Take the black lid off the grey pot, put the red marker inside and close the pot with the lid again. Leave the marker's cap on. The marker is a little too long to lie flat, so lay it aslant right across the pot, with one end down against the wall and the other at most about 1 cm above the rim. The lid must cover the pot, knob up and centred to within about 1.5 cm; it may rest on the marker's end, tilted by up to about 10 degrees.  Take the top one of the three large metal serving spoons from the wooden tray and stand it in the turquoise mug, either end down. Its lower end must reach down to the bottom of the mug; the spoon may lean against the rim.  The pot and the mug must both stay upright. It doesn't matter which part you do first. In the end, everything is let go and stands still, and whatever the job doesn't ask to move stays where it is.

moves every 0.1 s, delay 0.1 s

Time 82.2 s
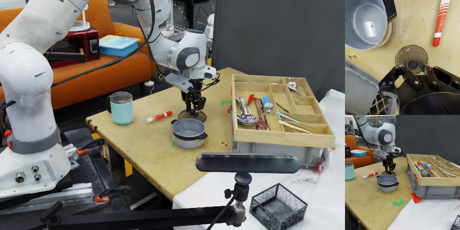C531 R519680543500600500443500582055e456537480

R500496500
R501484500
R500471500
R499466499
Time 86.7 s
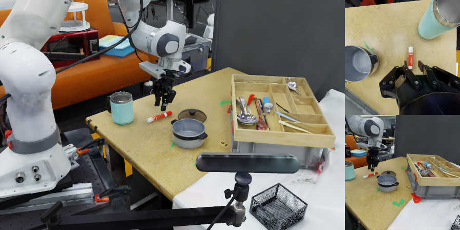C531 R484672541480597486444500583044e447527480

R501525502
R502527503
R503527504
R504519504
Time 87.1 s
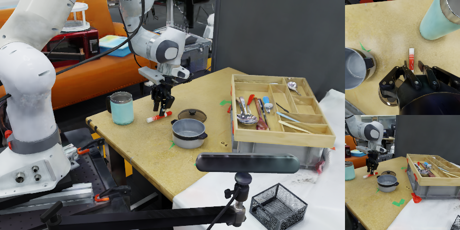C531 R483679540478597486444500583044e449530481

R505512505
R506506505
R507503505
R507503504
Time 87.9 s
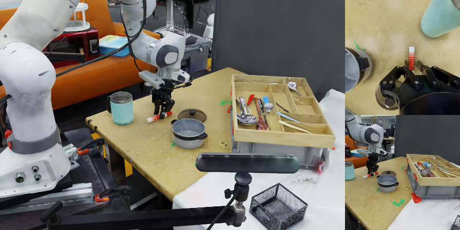C531 R483682541479597487445499583031e450532482

R502502499499499499469
R501501499499500499479
R501501499499500499484
R499487501499500499484
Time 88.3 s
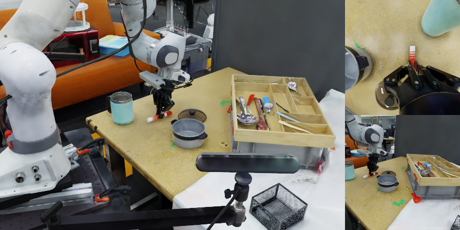C531 R484682542479597487444499583016e450533483

R497472504500500500484
R494451507502500497490
R490433508503501494490
R492424497505501491490
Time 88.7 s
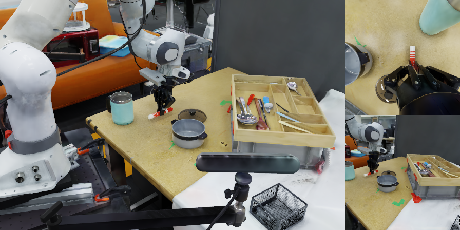C531 R486675546483598490443499582016e446528481

R494422483506502489490
R503444465506502489490
R512466453506503490490
R517485446505503491490
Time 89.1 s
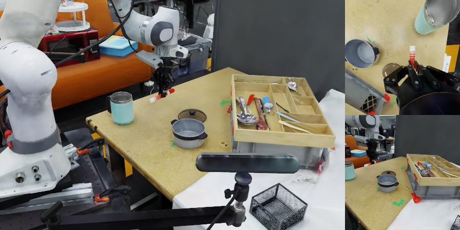C531 R489657544494600496443500582016e439518474

R520495445505502492490
R522498447505501493490
R521497451505500493490
R521495453505500493490
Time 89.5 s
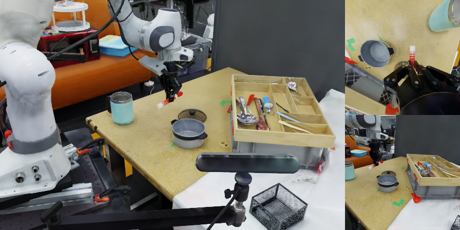C531 R498659531502600501445500583016e438514468

R521494454505500493490
R520493455505499493490
R520493455505499493490
R518494457505499493490
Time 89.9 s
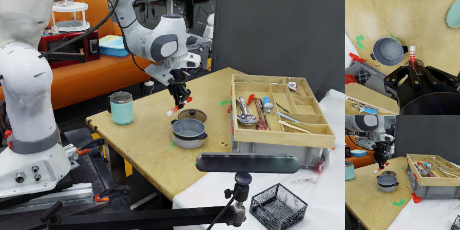C531 R507659520510599506444500583016e440512464

R515494461505500494490
R511494467504500495490
R504493476503500497490
R502492481502500498490
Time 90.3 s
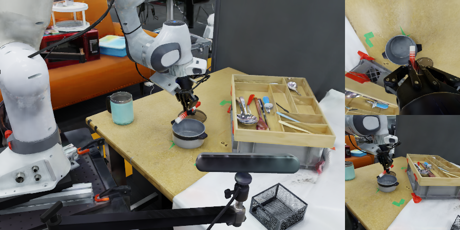C531 R514660511516598510445500583016e442512460

R500492483502499498490
R500492484502500498490
R499493484502500498490
R499493485
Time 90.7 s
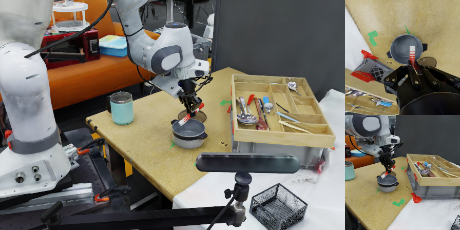C531 R516660508518598511444501583016e443512459

R498494486502500499490
R499494486502500499490
R498494487
R495494490
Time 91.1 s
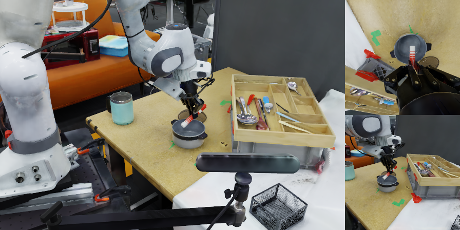C531 R518659505519597512444501583016e443512458

R493494493
R492494495
R492494496
R492494495
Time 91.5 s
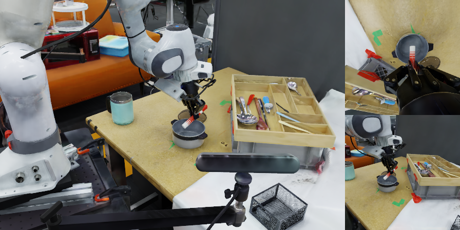C531 R518659504519597512444501583016e443512457

R493494495
R495495496
R497496498
R498498500
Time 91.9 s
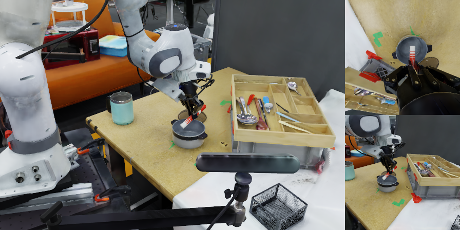C531 R517658503519597513444500583016e442511455

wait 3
R501501501
R501501501
R501501501
R501501501
R501501501
R501501501
R501501501
R500513500
R499524499
R499523499
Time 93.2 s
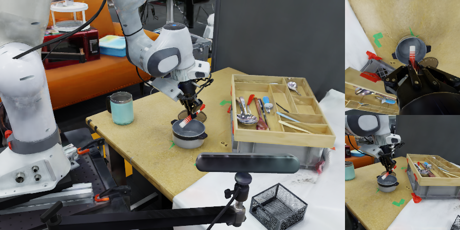C531 R516659503519597513444500583016e443511456

R499527498
R499526498
R500525498
R501519499
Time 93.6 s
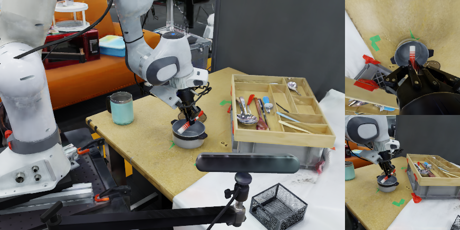C531 R514666502519597513444499583016e447514458

R501516498
R501514498
R501512498
R501510499
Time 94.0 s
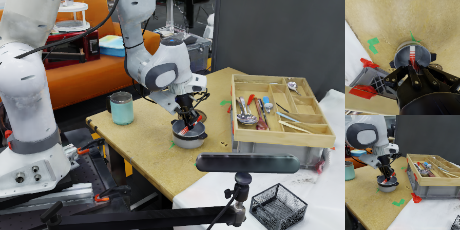C531 R513670501518597513445499583016e449516459

R500509499
R499509498
R498510497
R498510497
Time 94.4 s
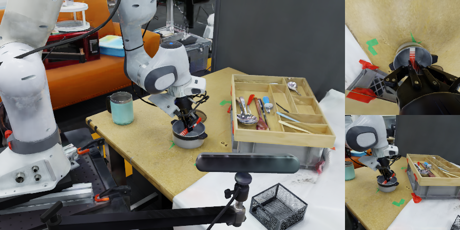C531 R513672501519597514444499583016e450518460

R498508497
R499505497
R500503498
R500502498
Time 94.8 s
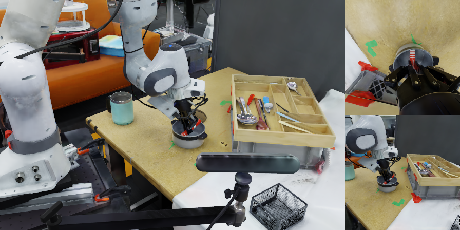C531 R513673501519597513445499583016e451519460

R500502498
R499502499
R499502499
hold
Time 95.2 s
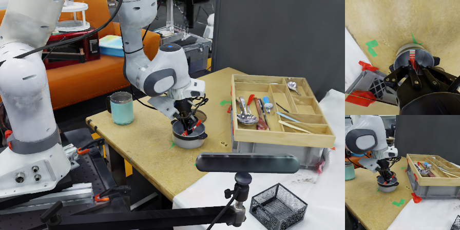C531 R513674501519597513444500583016e451519461

hold
hold
hold
hold
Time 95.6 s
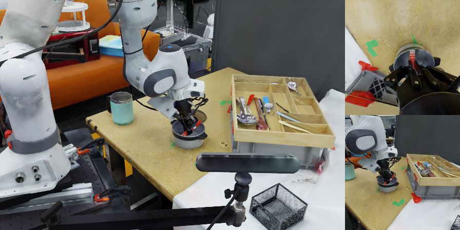C531 R513674500519597513443500582016e451519461

hold
R499500500
R498500499
R498500499
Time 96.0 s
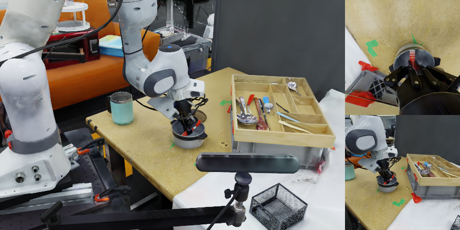C531 R512674500519597513444500583016e451519461

R498500499
R499499499501500499516
R499499500501500499516
R500499500500500500516
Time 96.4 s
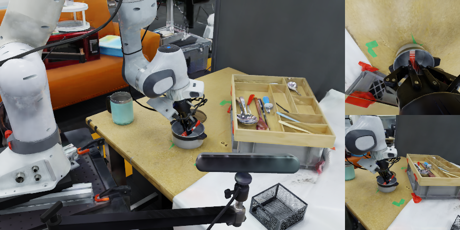C531 R512674500520597514444500583024e451519461

R500499500500500500508
R501498500
R501498500
R501484500
R501469500
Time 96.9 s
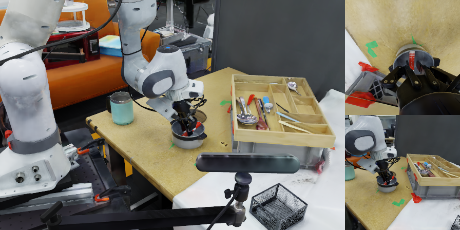C531 R512674500520597514444500583032e450518461

R501456506499500501526
R499449511498500503526
R498460524497500505523
R499475536496500506514
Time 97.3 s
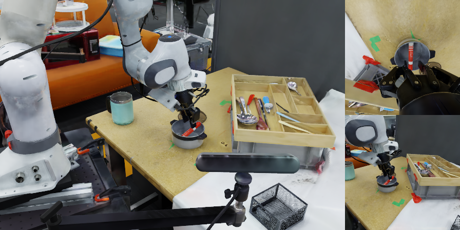C531 R514662503520597513444500583053e445514459

R501490545496500507505
R502499538496500506500
R505505539496500507500
R508508541495500507500
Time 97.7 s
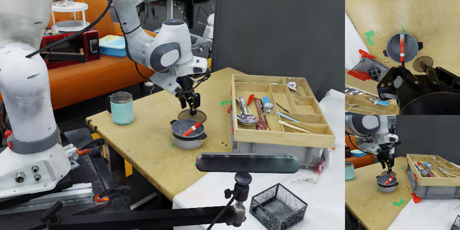C531 R514658514516598510444500583058e442512461

R511509547495500508500
R509509540496500506500
R509512543496500506500
R508515542496500507500
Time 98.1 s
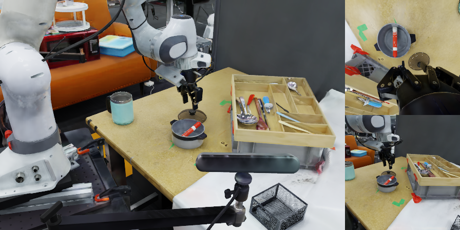C531 R516659524511599507444500583058e444516466

R507515543496500507500
R507515541496500507500
R505513531497500506500
R503514526497500505500
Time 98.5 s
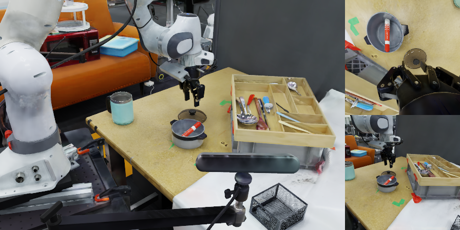C531 R518661534507600503444501583058e447521471

R502515521498500505500
R501516520498500505500
R500515519498500505500
R499514518498500505500
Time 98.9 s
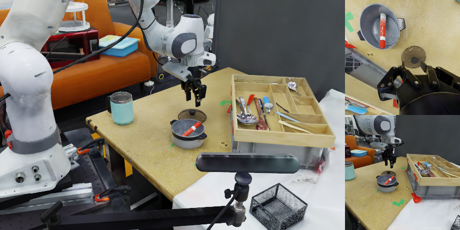C531 R519664537505600502444501583058e450525474

R498513518498500504500
R498512517499500504500
R497511517499500504500
R497510514499500504500
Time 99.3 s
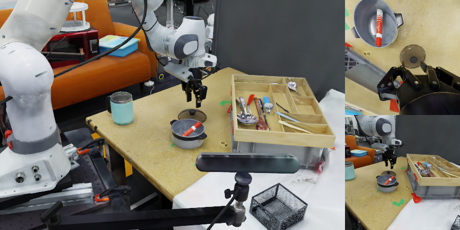C531 R520667540503600501444501583058e451528476

R497508512499500504500
R496506511499500504500
R495505510499500503500
R495504509499500503500
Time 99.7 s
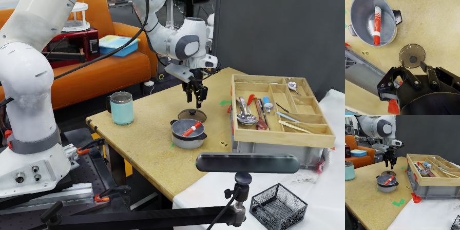C531 R520667541503600500444501583058e452529477

R495504508499500503500
R496504507
R497503505
R499502503
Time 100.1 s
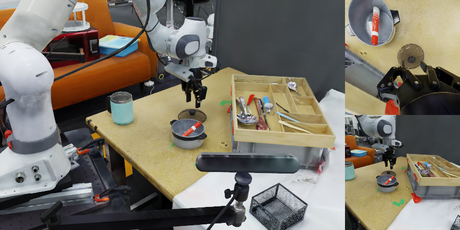C531 R519668542501600499443501582058e452530477

R499501502
hold
hold
hold
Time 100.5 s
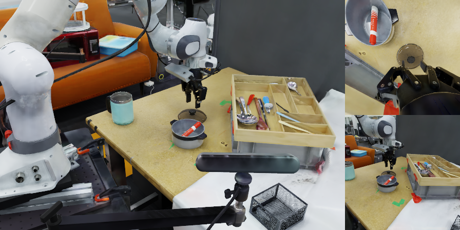C531 R519669543500600499444501583058e453531478

hold
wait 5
R500506499
R500513499
R500519499
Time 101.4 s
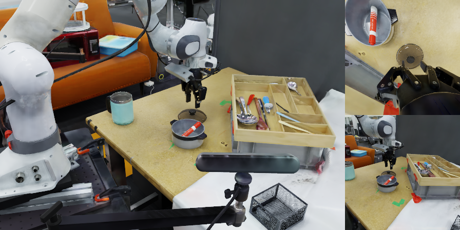C531 R519669543500600499444500583058e453532478

R500525499
R502527501
R505527503
R507520504
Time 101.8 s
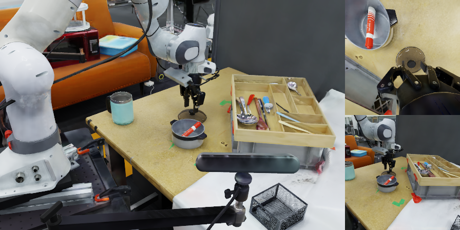C531 R517676542498600498444500583058e454534479

R508513505502499498500
R508507505502499498500
R508504504502499498500
R507503504502499498500
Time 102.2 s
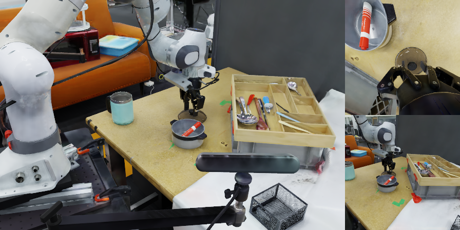C531 R517678542498600498444500583058e455536480

R506503503502499498500
R505504502502499498460
R504503501501500499460
R503502499500500499460
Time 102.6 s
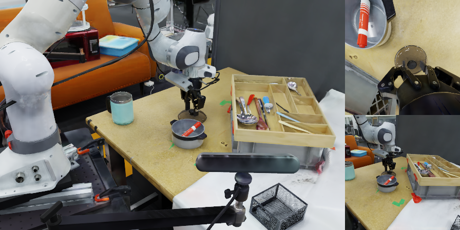C531 R518679543499600500444500583045e455537480

R502501499500500499460
R501500499500500500464
R500501499500500500468
R499486499500498500468
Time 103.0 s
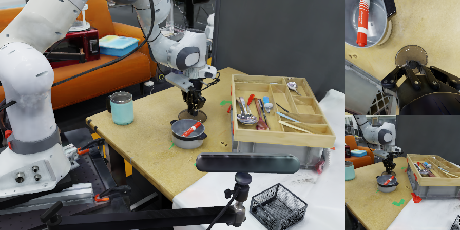C531 R519679543500600500444500583032e455537480

R499471499500496499468
R499449498500494499490
R497431495500492499490
R491434478499491500490
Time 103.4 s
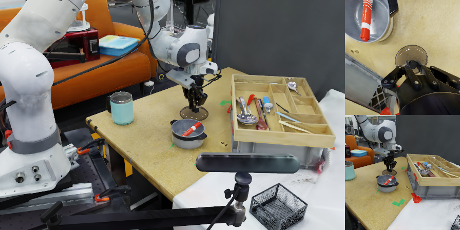C531 R522671545502600502439500580032e454533478

R484445462499491500490
R479460453499492501490
R476475445499493501490
R476484444499493501490
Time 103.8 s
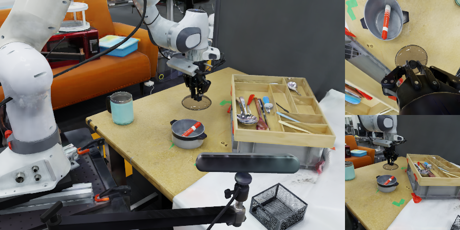C531 R522658536503600502433501574032e449523472

R476489445500493500490
R477490445500493499490
R477490446501493499490
R477489447501493499490
